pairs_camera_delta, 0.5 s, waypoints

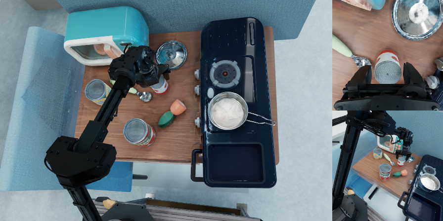R -29 -88 749, 22 23 95, 94 -32 -14, 51. Camera 747, -21 -25 -94

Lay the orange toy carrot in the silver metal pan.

position x=+3 y=+14 z=-63 rotation rx=-9.3 ry=-9.6 rz=-33.8 grip=+1
